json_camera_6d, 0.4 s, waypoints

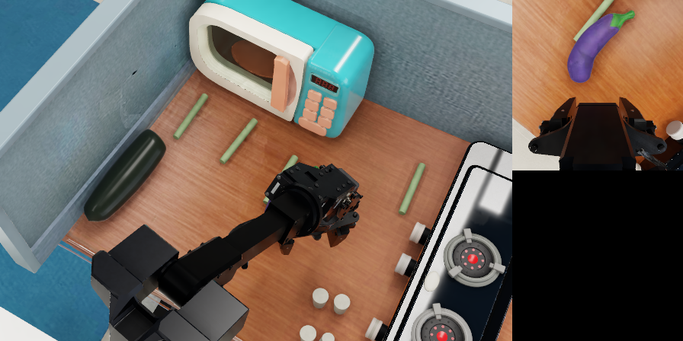R 63 81 869, -7 40 91, 98 -15 14, 52. Camera 857, 0 -49 -87
{"arm": {"position": [0.063, 0.081, 0.869], "rotation": [-0.199, -0.904, 0.380, 0.977, -0.154, 0.144], "gripper": 0.052}}

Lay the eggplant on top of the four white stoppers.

{"arm": {"position": [0.048, 0.037, 0.884], "rotation": [0.248, -0.907, 0.340, 0.964, 0.266, 0.008], "gripper": 0.052}}
